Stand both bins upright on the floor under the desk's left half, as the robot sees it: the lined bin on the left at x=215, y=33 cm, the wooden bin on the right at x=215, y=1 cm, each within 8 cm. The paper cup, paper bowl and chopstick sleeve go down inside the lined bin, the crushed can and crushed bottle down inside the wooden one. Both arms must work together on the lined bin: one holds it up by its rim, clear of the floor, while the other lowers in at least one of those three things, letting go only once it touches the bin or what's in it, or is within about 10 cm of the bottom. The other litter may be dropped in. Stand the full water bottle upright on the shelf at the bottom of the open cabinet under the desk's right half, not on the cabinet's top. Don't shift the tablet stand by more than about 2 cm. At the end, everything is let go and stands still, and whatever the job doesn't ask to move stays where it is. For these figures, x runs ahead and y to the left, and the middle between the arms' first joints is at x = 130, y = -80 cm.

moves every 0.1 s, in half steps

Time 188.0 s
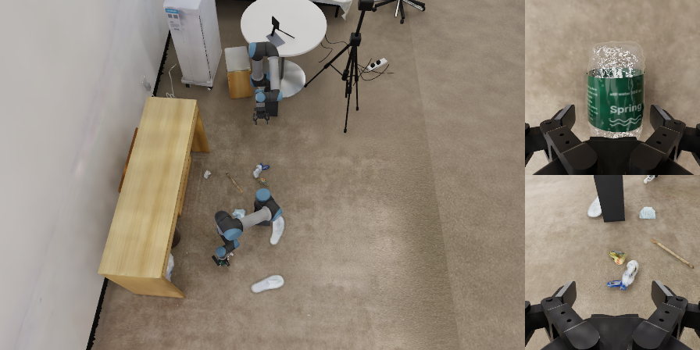C563 R493999716507570429401512503085 L416999445501600500440500580085

L497506498
L495504496
L495504496
L495506496
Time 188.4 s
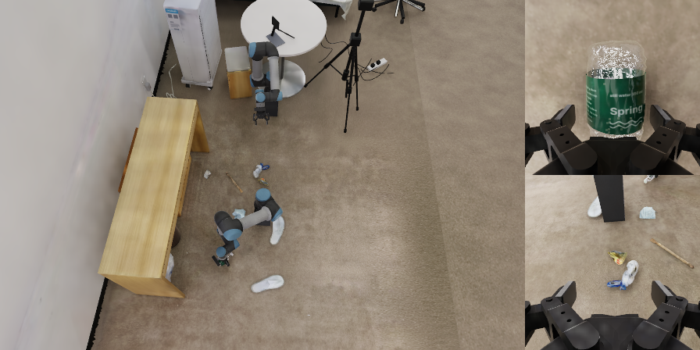C563 R493999716507570429401512503085 L416999445501600500440500580085

L497506498
L497506498
L497504498
L497504498
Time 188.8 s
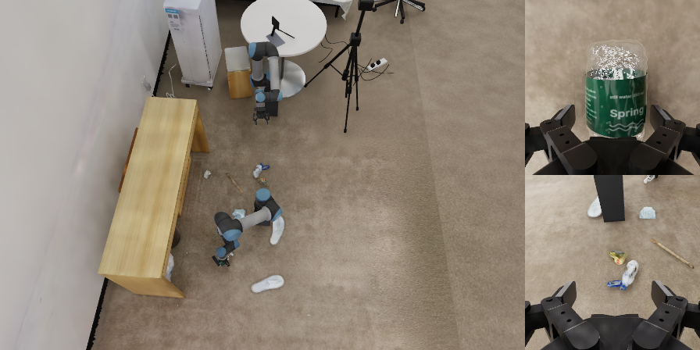C563 R493999716507570429401512503085 L416999445501600500440500580085

L495504496
L495504496
L495504496
L497502498
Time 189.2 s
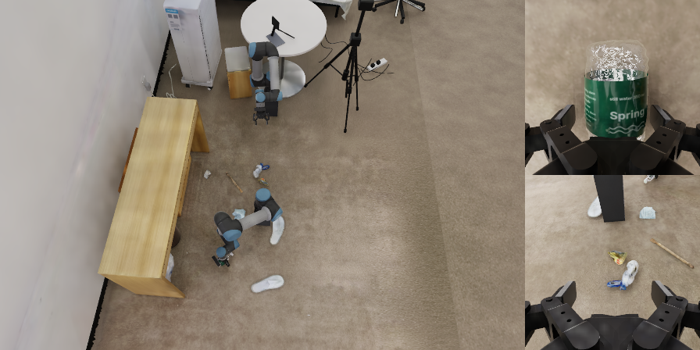C563 R493999716507570429401512503085 L415999445501600500440500580085

L497502498
L497500498
L497500498
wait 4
L500500500500500500460
L500500500500500500460
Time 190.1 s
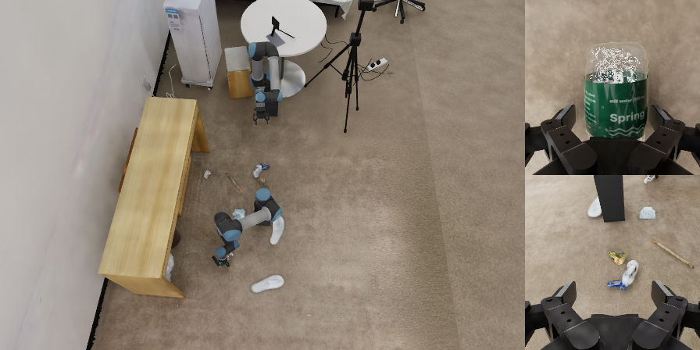C563 R493999716507570429401512503085 L415999444501600500440500580077

L500498500500500500460
L500496500500500500460
L500494500500500500460
L500492500500500500460
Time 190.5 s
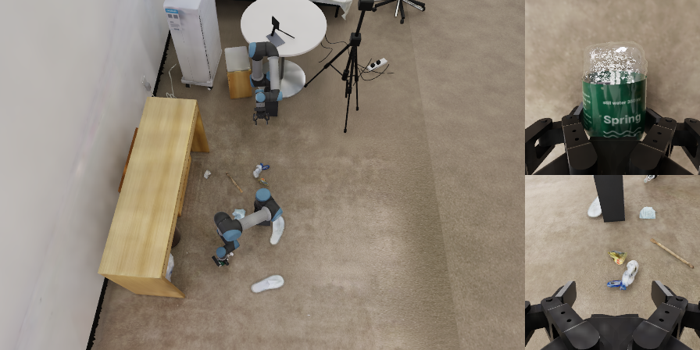C563 R493999716507570429401512503085 L415999445501600500440500580055

L498490499500500500460
L498488499499500502460
L498440499
L497394498
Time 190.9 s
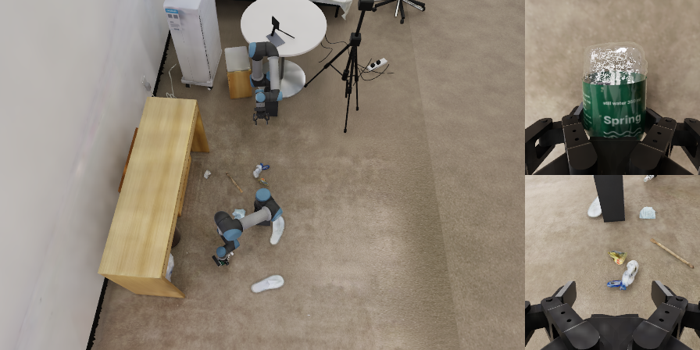C563 R493999716507570429401512503085 L416999445501600500440500580055

L494360498
L496362499
L498410499
L498456499
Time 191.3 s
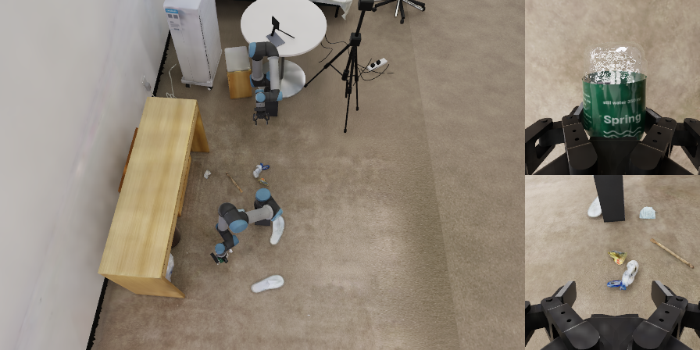C563 R493999716507570429401512503085 L415999445500600500440500580055

L498494499
L497494500
L497494500
L497494500
L498496499
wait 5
L434466489495506514490
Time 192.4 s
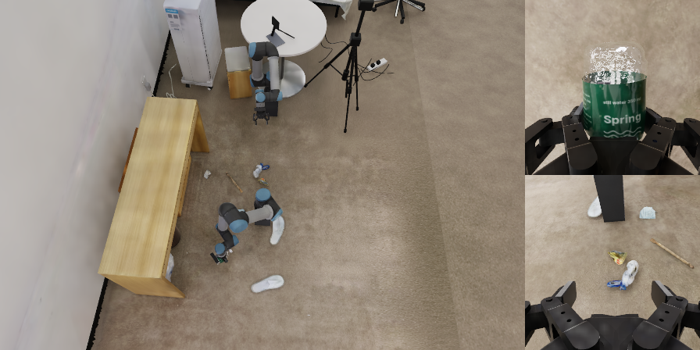C563 R493999716507570429401512503085 L414999444499600499440500580055

L274368470481522550490
L290376472480520547490
L186268495472532576490
L305344506482522549490
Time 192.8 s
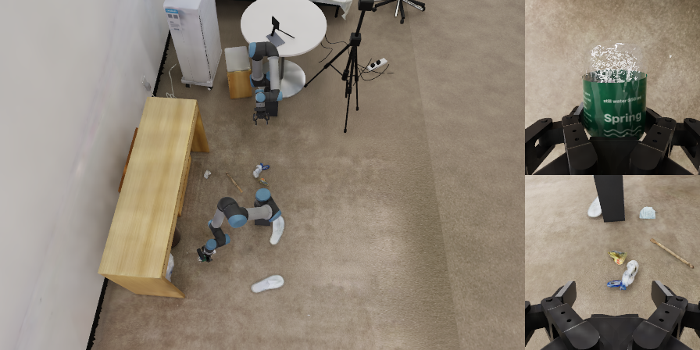C563 R493999716507570429401512503085 L372999441465593489454493588055

L182194547471540583490
L327314539482524549490
L261198585476536574490
L387338553489518539490
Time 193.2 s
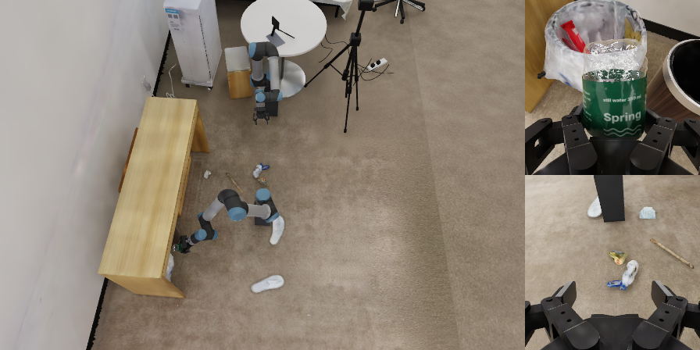C563 R493999716507570429401512503085 L333999450431571487474492596055

L380312566488522543490
L461432526495508516490
L469448519496506512490
hold
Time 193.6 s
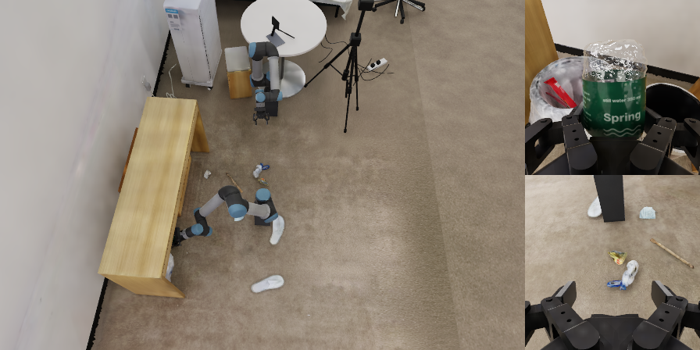C563 R493999716507570429401512503085 L323999456422561490481492598055

hold
hold
hold
L471506523498506503490
L403530578495520511490
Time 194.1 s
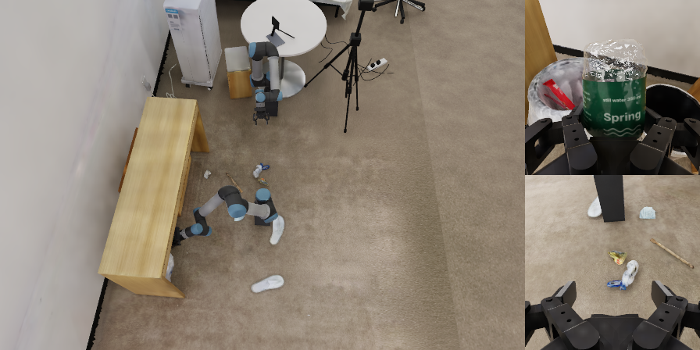C563 R493999716507570429401512503085 L320999458420560491483493598055

L332562652490536517490
L301590711489546522490
L374568648492532514490
L404568638496528512490
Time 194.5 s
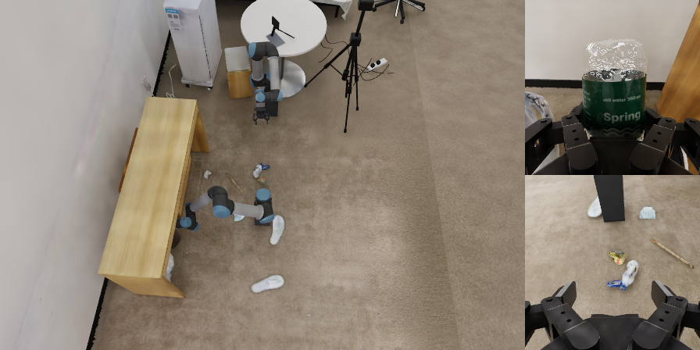C563 R493999716507570429401512503085 L291999488413550507507498600055

L438556601497520508490
L450550585498516506490
L489524522
L502514501
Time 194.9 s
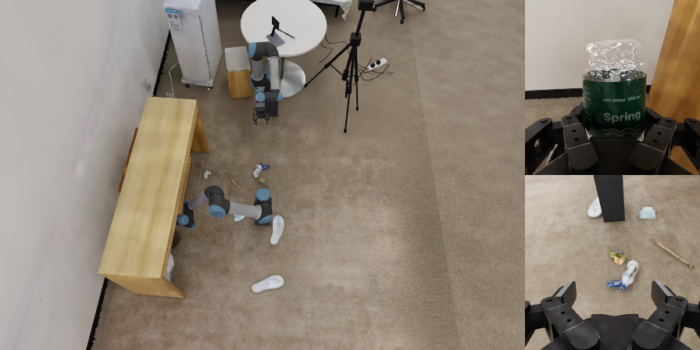C563 R493999716507570429401512503085 L284999499412546513514500599055

L501514498
L503516500
L501514498
L501510498
L501508498
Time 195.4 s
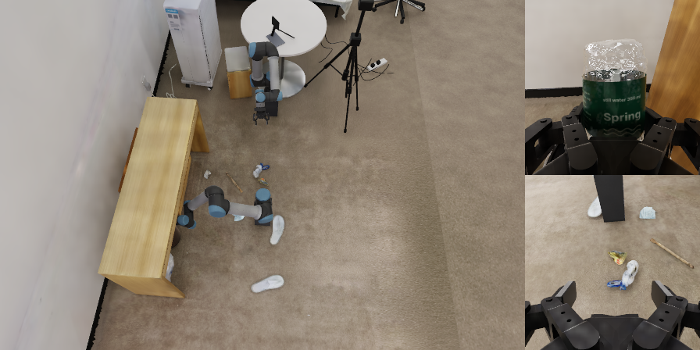C563 R493999716507570429401512503085 L284999499413547513515500599055

L501506498
L501504498
hold
hold
L498538499
